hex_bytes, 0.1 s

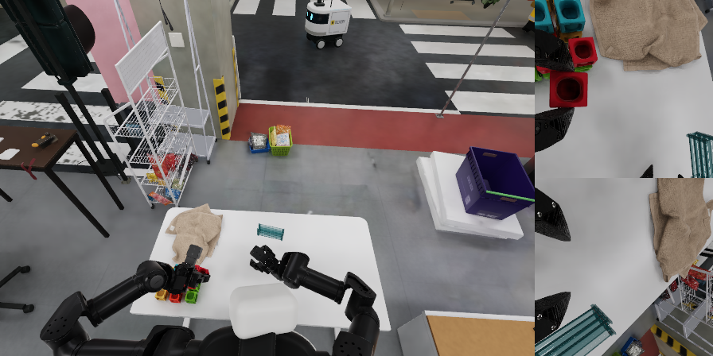R -46 1257 593, -41 66 63, 63 -30 72, 65. L -285 1180 460, 14 89 44, 94 3 -34, 44. Camera 1335, 1 75 66, 100 -1 0

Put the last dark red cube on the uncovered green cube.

7918737ED7FF7197505FF7527A373B86C81675FA38
